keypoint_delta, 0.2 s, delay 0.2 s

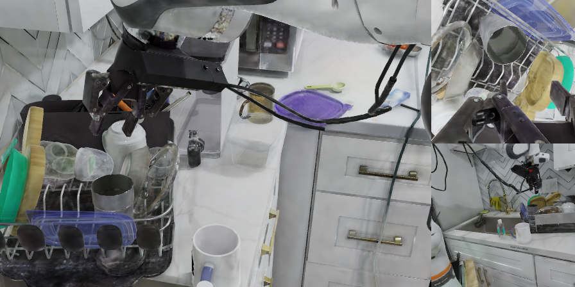R -162 428 737, -42 91 -1, -76 -35 -54, 53. Camera 689, 0 53 85, 100 0 0

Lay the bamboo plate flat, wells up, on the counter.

R391533510498484548493488593
